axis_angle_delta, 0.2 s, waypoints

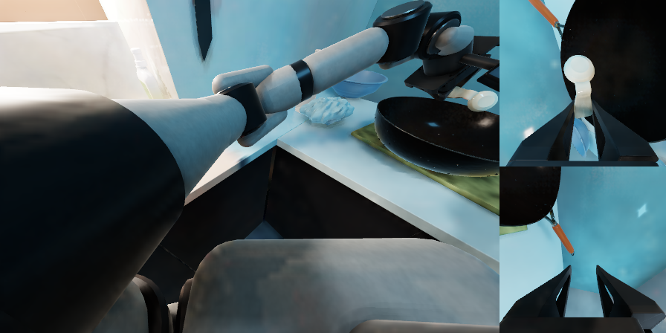R 215 -536 236, 49 -86 -13, 19 -4 98, 41. L 420 -394 186, 13 -76 -64, -16 62 -77, 27. Base. Camera 63 61 311, 70 -1 -72, -1 -100 0

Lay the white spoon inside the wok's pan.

right position: 0.0 0.0 0.0; rotation: 0.41 0.22 -0.88 0.1; gripper: 4.2
left position: -0.1 -1.0 -1.8; rotation: 0.90 -0.41 0.12 1.2; gripper: 1.2
base: 0.0 0.0 0.0
